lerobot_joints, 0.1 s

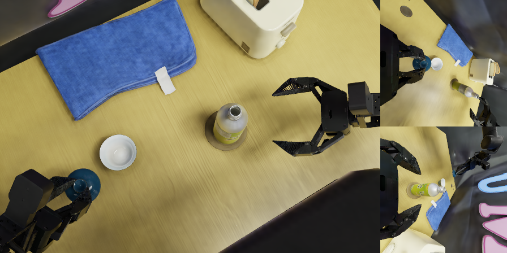R joints 31 -41 7 -92 -15 -21 41, 269 -198 145, 45 79 -42, 87 -50 0, 95. L joints 22 31 -3 -129 -20 44 -60, 317 195 167, 29 -49 -82, -87 -50 -1, 27. Camera 165 31 993, 19 -10 -98, -47 -88 0
{"right_j1.pos": 30.9, "right_j2.pos": -40.6, "right_j3.pos": 7.2, "right_j4.pos": -92.0, "right_j5.pos": -15.4, "right_j6.pos": -21.5, "right_j7.pos": 41.4, "right_grip.pos": 100, "left_j1.pos": 22.4, "left_j2.pos": 31.2, "left_j3.pos": -2.6, "left_j4.pos": -129.0, "left_j5.pos": -20.2, "left_j6.pos": 44.3, "left_j7.pos": -60.4, "left_grip.pos": 28}

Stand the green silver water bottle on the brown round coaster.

{"right_j1.pos": 30.8, "right_j2.pos": -40.6, "right_j3.pos": 7.2, "right_j4.pos": -92.0, "right_j5.pos": -15.4, "right_j6.pos": -21.5, "right_j7.pos": 41.4, "right_grip.pos": 100, "left_j1.pos": 17.0, "left_j2.pos": 28.8, "left_j3.pos": -8.9, "left_j4.pos": -124.2, "left_j5.pos": -22.1, "left_j6.pos": 45.0, "left_j7.pos": -58.0, "left_grip.pos": 18}
